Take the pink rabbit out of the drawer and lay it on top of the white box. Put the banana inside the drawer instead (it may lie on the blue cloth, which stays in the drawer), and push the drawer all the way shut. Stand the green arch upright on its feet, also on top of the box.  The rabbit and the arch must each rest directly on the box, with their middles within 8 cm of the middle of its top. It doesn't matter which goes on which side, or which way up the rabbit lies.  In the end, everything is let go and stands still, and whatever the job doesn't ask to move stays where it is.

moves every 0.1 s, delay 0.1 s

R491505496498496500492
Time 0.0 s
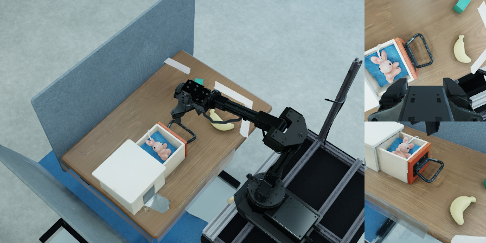C556 R503764433500598517409507459056

R480508492497491502492
R466518486490482503495
R453525480485473505500
R457528482487475504500
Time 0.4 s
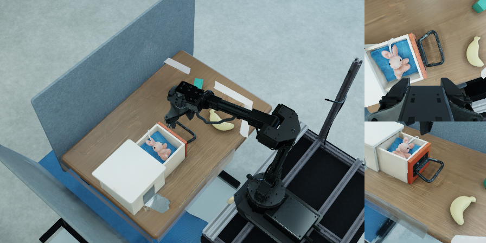C556 R495768430496600506417500445049

R465528485490479503500
R477521490494486502500
R486517493497492502500
R492508496499496502500
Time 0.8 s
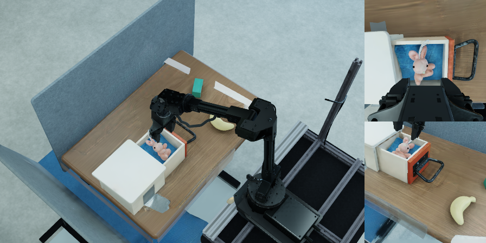C556 R484778426494599492432489428049

R495502497
R496500497
R496499497
R497500497
R496499497
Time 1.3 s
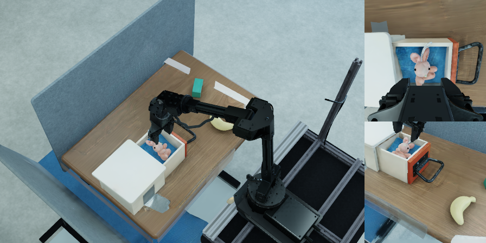C556 R483780425493599491433488427049

R497499498
hold
hold
hold
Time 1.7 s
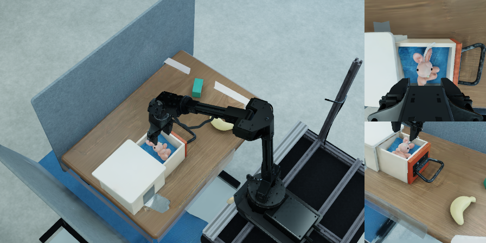C556 R482779425492599491434488426049

hold
R500508499
R501516499
R502524498500501498500
R503531497500501496500
R502528497500501496500
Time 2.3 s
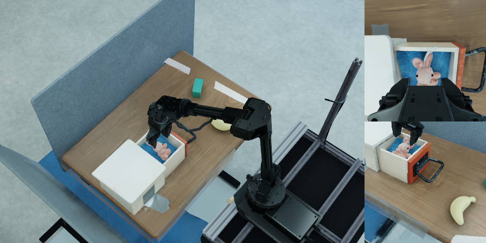C556 R481785425490599492434488426049

R502524496500501497500
R501517497
R502513498
R503509499
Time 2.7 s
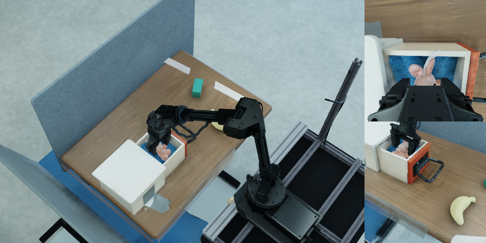C556 R481793424492599493433489426049

R502504500
R502503499
R503503499
R502502499
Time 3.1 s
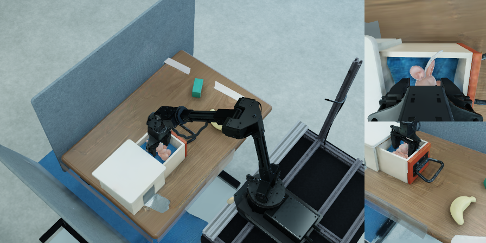C556 R481794424492599493433489426049

R502503499
R502502499
R502501500
hold
hold
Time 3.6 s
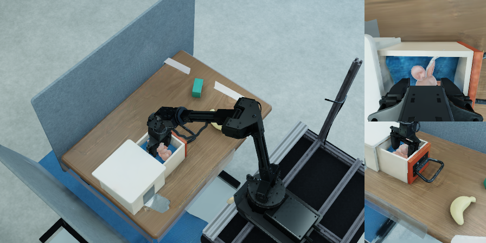C556 R481794424493599492433489427049

hold
R500500500500499500460
R500500500500500500460
R500500500500500500465
R500500500500500500481
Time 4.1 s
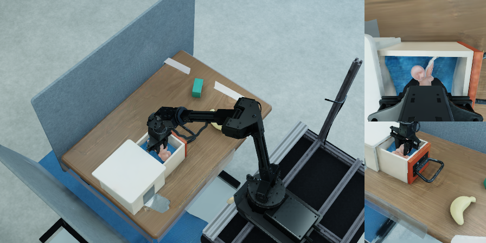C556 R481794424493599492433489427020

R500500500500500500481
R500500500500500500481
R501490501
R501481502
R500464501
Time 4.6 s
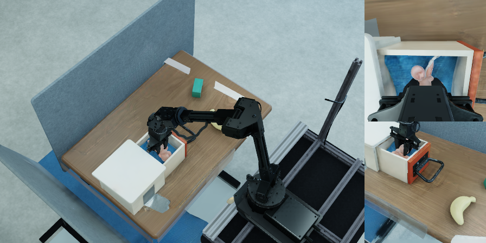C556 R482794423495599491433490427020

R497451501
R486448489502500503490
R476455476502500503490
R465468458501498503490
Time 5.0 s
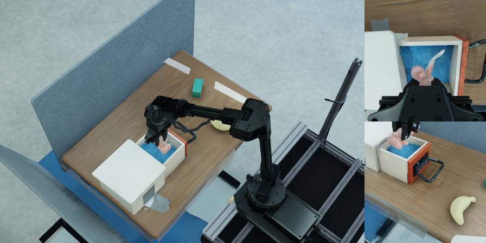C556 R479778419497599491431491428020

R459477450501497503490
R459489447501496502490
R461499448501496500490
R468508456500497499490
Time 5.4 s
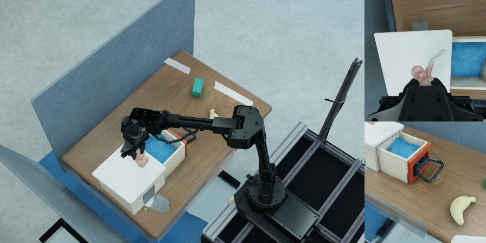C556 R465771403493599492432490427020

R473511463
R482513476
R489514486
R495513494
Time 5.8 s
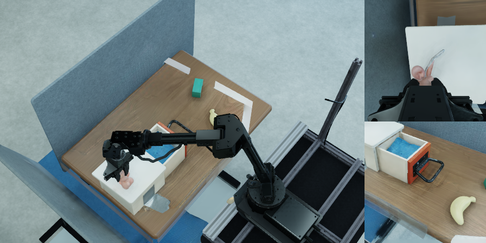C556 R456776391495600492434491426020

R497510499
R498505500
R500503499
hold
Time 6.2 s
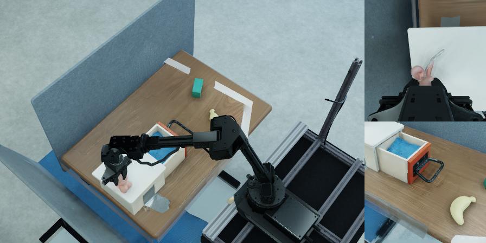C556 R455779390494600492434490426020

hold
hold
hold
R500499499501500501537
R500499500501500501537
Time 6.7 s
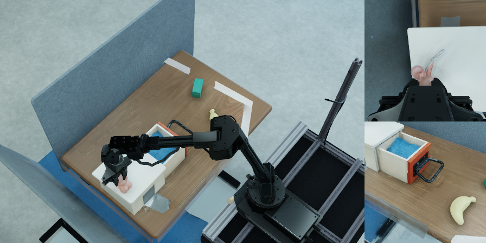C556 R455779390494600492434490426023

R500499500500500500530
R500499501500500500510
hold
hold
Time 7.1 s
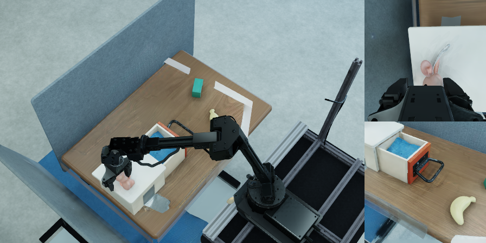C556 R455779390494600493434491426055

hold
R501488502
R502478503
R513473514
R523471525
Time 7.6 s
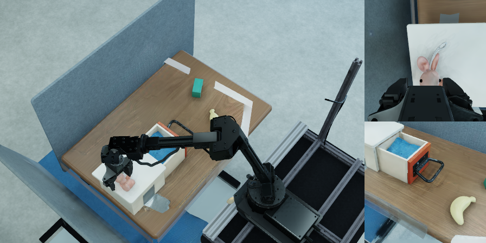C556 R456777390496600492434492425055

R539478538
R549489549501503500500
R553496552502504500500
R552500552502504501500
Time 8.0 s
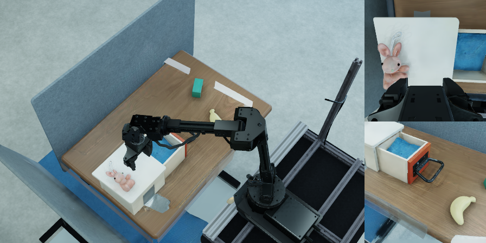C556 R474771406497600494435493424055

R553505551502504500500
R553508551502505500500
R554511551502505499500
R554513551502505499500
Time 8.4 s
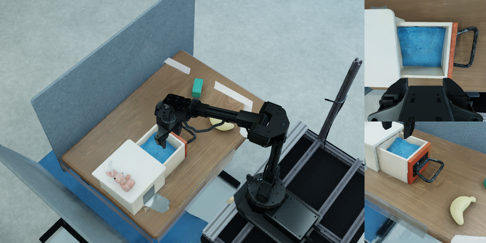C556 R492774422498600495434495425055

R554515550502504499500
R555517550503505499500
R552518547503505499500
R550520543501505499500
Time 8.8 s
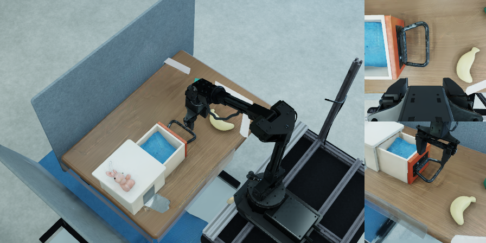C556 R511780441498600499433498426055

R541521534500504499500
R534521528499504499500
R522517518
R515515511
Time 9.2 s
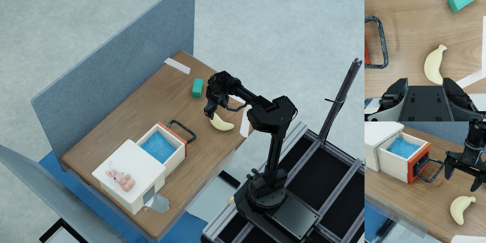C556 R526787453499600501431500427055

R507509505
R503504503
R501502502
R501501501
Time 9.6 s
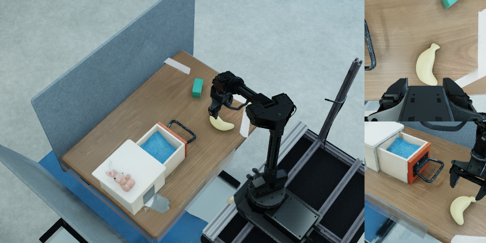C556 R528789455499600501431500428055

hold
hold
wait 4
R497509499
R495517499
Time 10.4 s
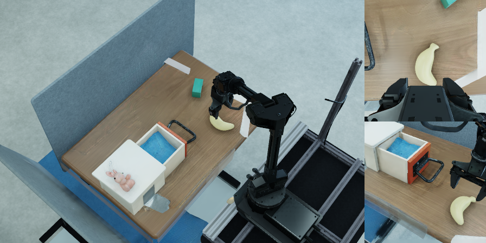C556 R528790456499600501431500428055

R496528497
R496533496
R497531496
R498526496
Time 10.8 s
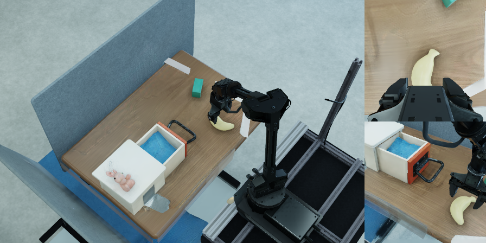C556 R528800457499600502430501429055

R498520496
R498515496
R498508497
R497503497
